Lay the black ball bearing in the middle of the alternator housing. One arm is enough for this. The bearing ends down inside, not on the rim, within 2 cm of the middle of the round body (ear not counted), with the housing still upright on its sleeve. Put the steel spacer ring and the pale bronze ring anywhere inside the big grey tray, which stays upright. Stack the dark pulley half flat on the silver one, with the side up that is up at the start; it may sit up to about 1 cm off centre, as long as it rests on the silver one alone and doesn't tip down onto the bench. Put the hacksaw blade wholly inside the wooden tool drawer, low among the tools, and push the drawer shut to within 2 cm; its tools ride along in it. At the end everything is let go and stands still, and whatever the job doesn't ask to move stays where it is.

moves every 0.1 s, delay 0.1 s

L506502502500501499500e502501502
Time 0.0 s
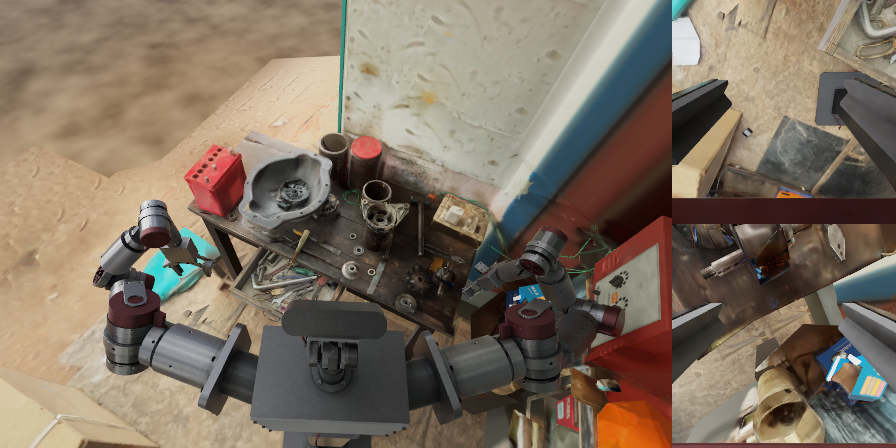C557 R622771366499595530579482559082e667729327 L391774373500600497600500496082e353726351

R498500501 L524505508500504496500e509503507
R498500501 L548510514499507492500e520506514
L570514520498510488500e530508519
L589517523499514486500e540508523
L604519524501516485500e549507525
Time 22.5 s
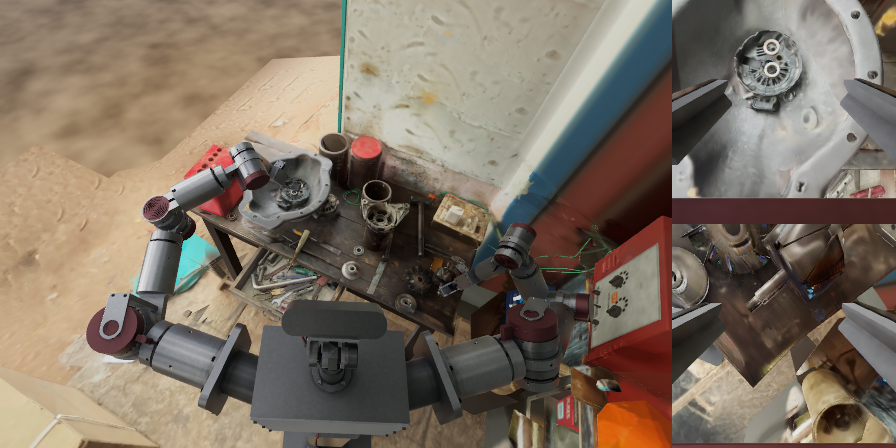C557 R605781366494598520592497539082e654737336 L465743448522587543589501454082e396684375

R449518492494513503500e453514519
R451516491495513501500e453511517
R454513490496512499500e453508516
R459510491498510498500e455505513
R465508491500509498500e461503509
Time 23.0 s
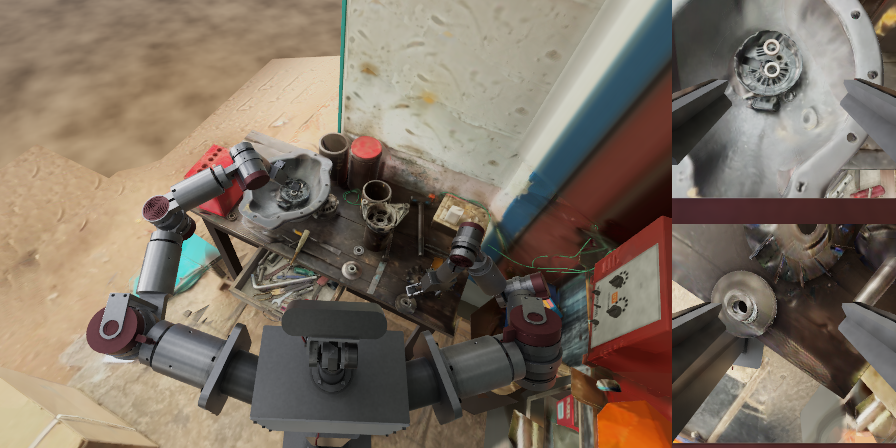C557 R579790362497599512599502510082e631743346 L465743448522587543589501454082e396684375

R471506492501507498500e468502506
R479504495501505499500e476500504
R487502497501503499500e486500502
R495501499e494500501
hold
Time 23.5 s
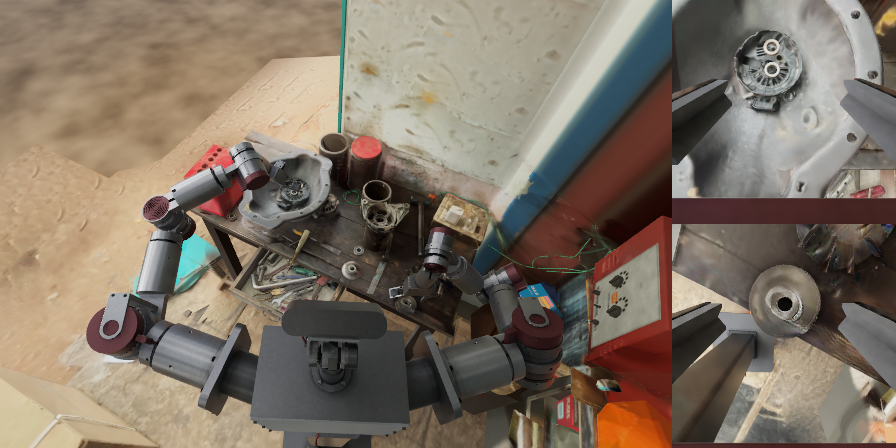C557 R571792360500599514600499501082e619744349 L465743448522587543589501454082e396684375

hold
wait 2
R500513501e508505494
R502537504e522514484
R506543503e526515481
R507525500e516509488
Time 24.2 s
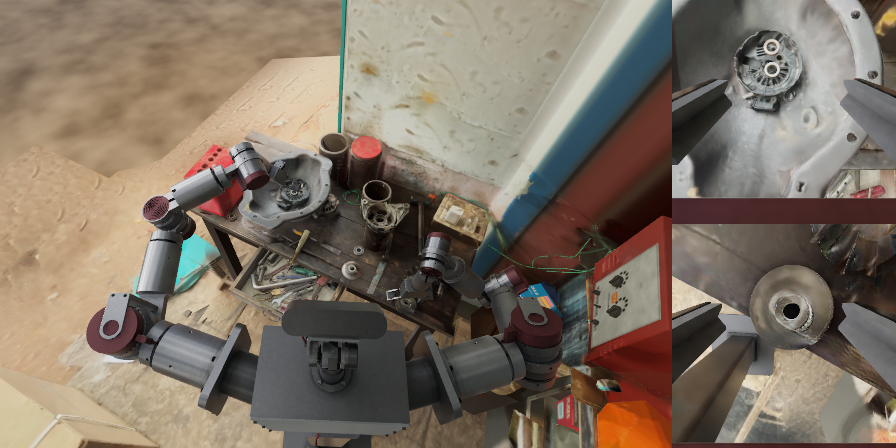C557 R570803361500599514600500502082e622746346 L465743448522587543589501454082e396684375

R503507499
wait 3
R501501500
R501502501
R501502501
R501502500
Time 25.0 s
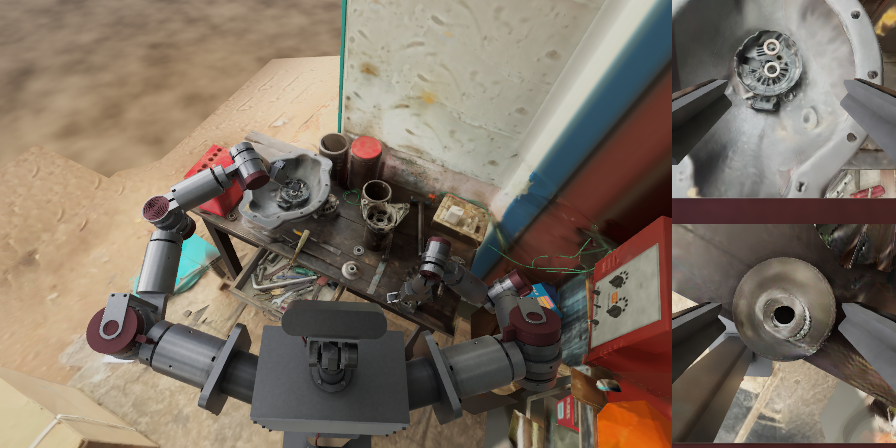C557 R571805361500599514600499502082e625748344 L465743448522587543589500454082e396684375

R502502500
R501502500
R500502500
R500503500
R500503500e505498501
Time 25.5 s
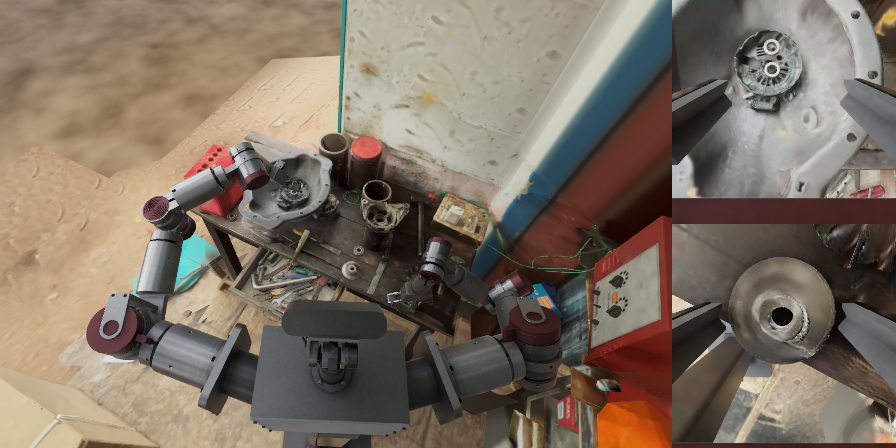C557 R572806361500599514600499502082e626748343 L465743448522587543589501454082e396684375

R500502500e505498501
R501501501
R500502500
hold
R500501500
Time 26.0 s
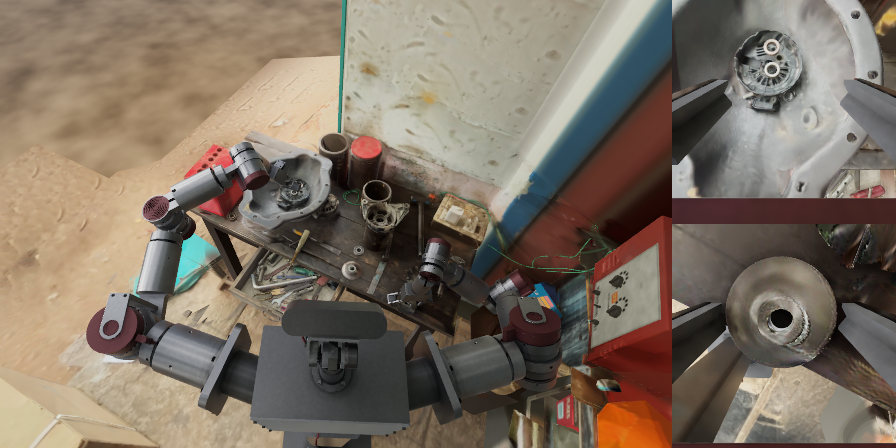C557 R572807361501599514600499502082e627748343 L465743448522587543589501454082e396684375

R500501500
R500502500
hold
R500502500
R500500500
hold
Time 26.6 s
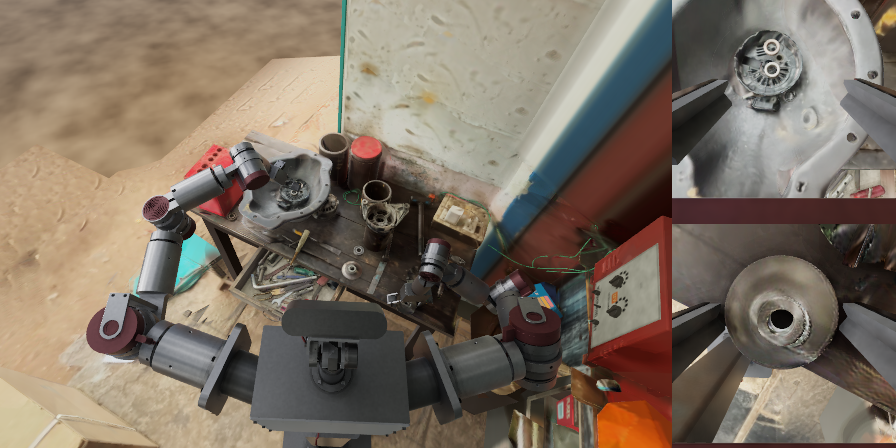C557 R572807361501599514600499502084e627748343 L465743448522587543589500454082e396684375

hold
R500499500
R501498499
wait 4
R499498500
R499497500
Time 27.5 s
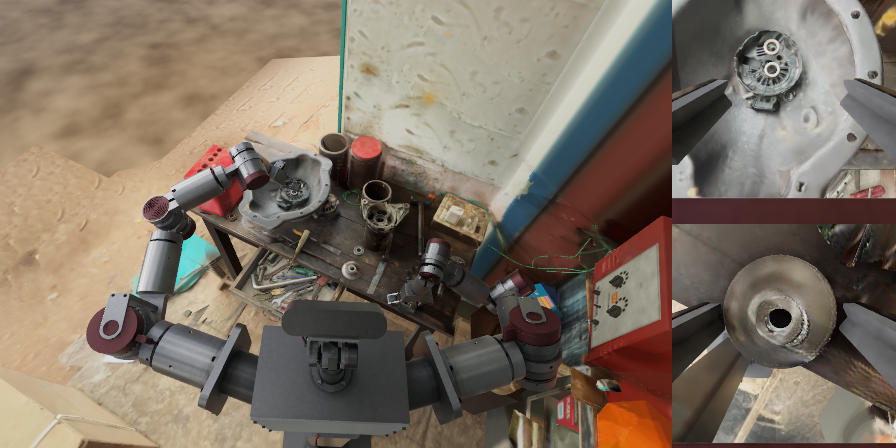C557 R572807361501599514600499502084e627748343 L465743448522587543589500454082e396684375

R499498500500500500460
R499499501500500500460
R500498500500500500460
R500499500500500500460
R500500500500500500460
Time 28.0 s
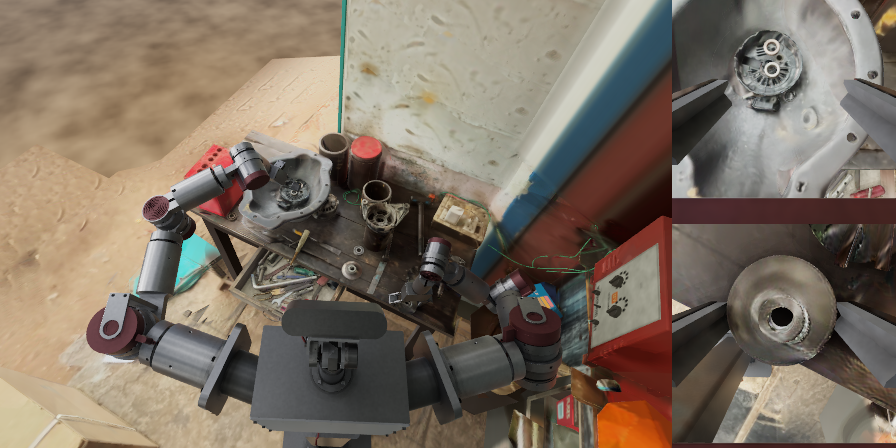C557 R572806361501599513600499501077e626748344 L465743448522587543589500454082e396684375

R497488497
R494477493
R486472494500495501490
R481473495500492501490
R487484498500495500490
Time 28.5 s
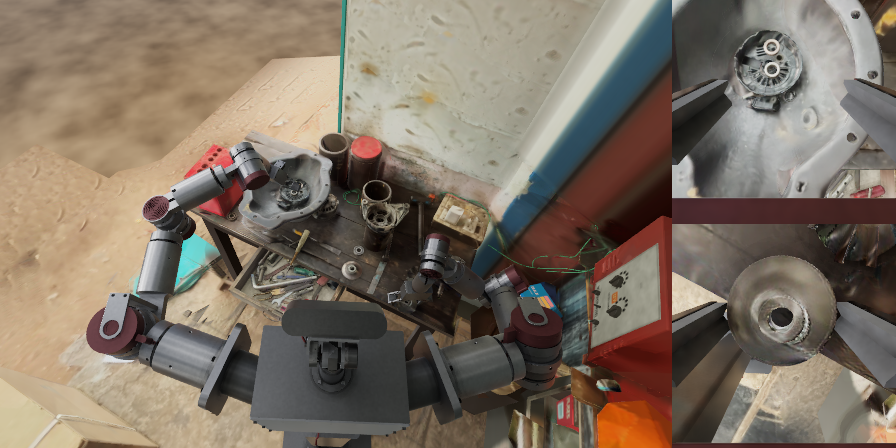C557 R569798359501599513600499504077e621746347 L465743448522587543589500454082e396684375

R495494500
hold
hold
hold
R496500502500499501490e498500500
R487498507500497501490e493499501
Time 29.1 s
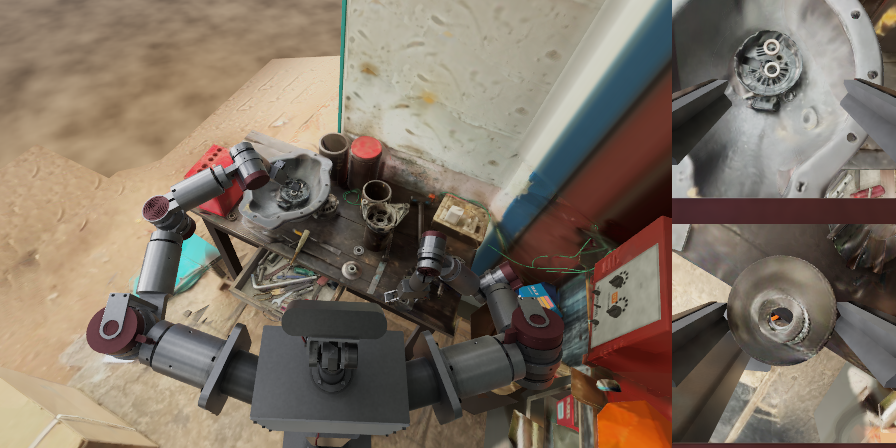C557 R566795359500599513600499508077e616744350 L465743448522587543589500454082e396684375

R476497514500494502490e485498503
R465495520500492503490e478497503
R460495524500490503490e473495503
R457495526500489503490e470494503
R457497526500488502490e468492502
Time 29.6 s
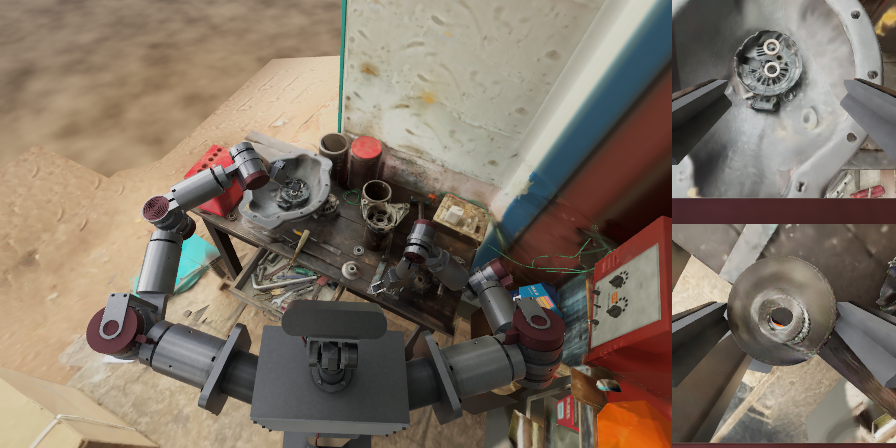C557 R550793370494599512597503525077e606742351 L465743448522587543589500454082e396684375

R460499525501487500490e466492501
R465500522501487499490e468491499
R470502517501487498490e471492498
R476503513501489498490e475492498
R483503510501492498490e482494498
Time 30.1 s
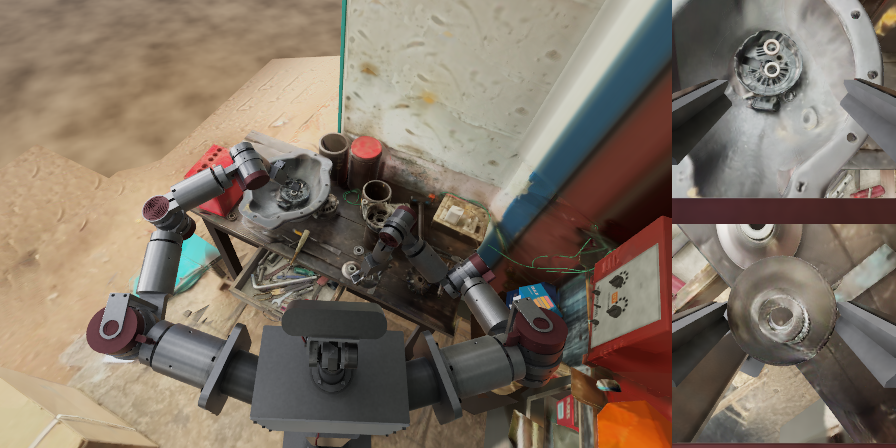C557 R535794382493599512588501547077e593738352 L465743448522587543589500454082e396684375

R490501506500495499490e489496498
R495500502e495498499
hold
hold
hold
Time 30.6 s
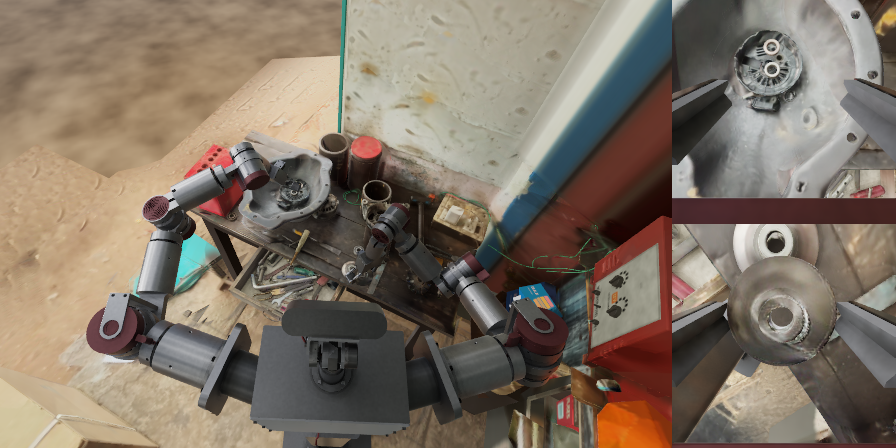C557 R532795383493599511586500551077e588737351 L465743448522587543589500454082e396684375

hold
R497502504
R493503509
R491503511
R491503511e487498494
R491504511e486499493
R493503505
